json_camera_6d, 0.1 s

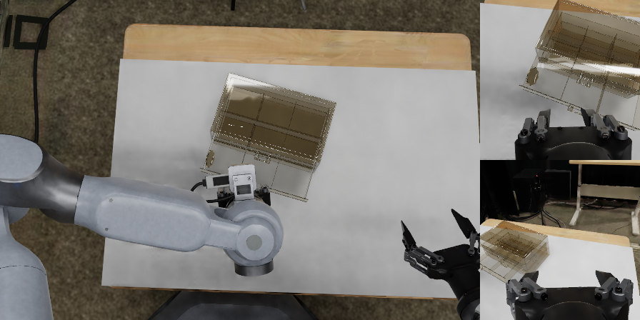R 321 98 1022, -20 -64 74, 97 -22 7, 90. L 4 53 1159, -3 -19 98, 99 -10 1, 49. Camera 1263, 0 -22 -98
{"right": {"position": [0.321, 0.098, 1.022], "rotation": [-0.116, -0.734, -0.670, 0.974, -0.217, 0.069], "gripper": 0.090}, "left": {"position": [0.004, 0.053, 1.159], "rotation": [-0.097, -0.977, -0.188, 0.995, -0.101, 0.012], "gripper": 0.049}}

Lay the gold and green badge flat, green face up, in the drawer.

{"right": {"position": [0.321, 0.098, 1.022], "rotation": [-0.116, -0.734, -0.670, 0.974, -0.217, 0.069], "gripper": 0.090}, "left": {"position": [-0.004, 0.040, 1.154], "rotation": [-0.227, -0.957, -0.180, 0.969, -0.240, 0.056], "gripper": 0.050}}
